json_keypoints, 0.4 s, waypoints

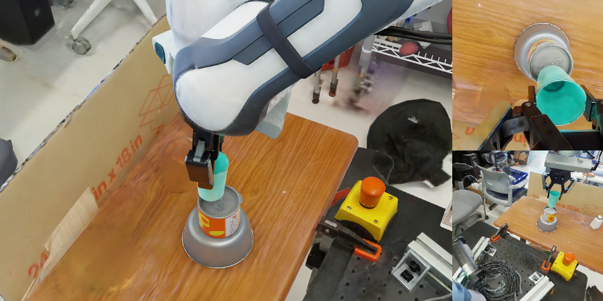R 516 -20 172, 0 2 -100, -31 95 2, 49. Camera 232 411 798, 34 -57 -75, -86 -51 0
{"arm": {"points": [516.6, -21.9, 291.9, 527.1, -52.5, 171.3, 505.5, 13.1, 172.6]}}

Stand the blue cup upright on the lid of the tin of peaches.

{"arm": {"points": [505.3, -21.2, 286.7, 509.7, -34.8, 166.7, 501.0, -7.6, 166.7]}}
